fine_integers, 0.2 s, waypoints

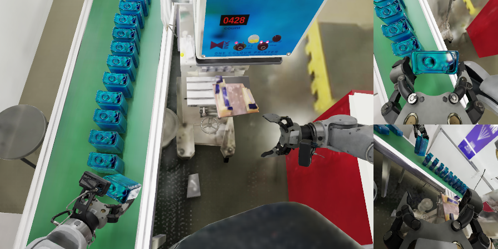R 374 -249 193, 23 97 -3, 76 -16 62, 120. L 340 214 173, 57 -48 -67, -65 -76 -1, 103. Camera 200 38 920, 35 -10 -93, -28 -96 0
37428,-24857,19337,-10595,-16710,-18134,12022,33965,21361,17326,24769,-9191,11046,10326

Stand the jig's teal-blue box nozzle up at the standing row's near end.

37451,-24887,19333,-10641,-16734,-17984,12040,35653,26859,13076,28419,-5768,8519,7463
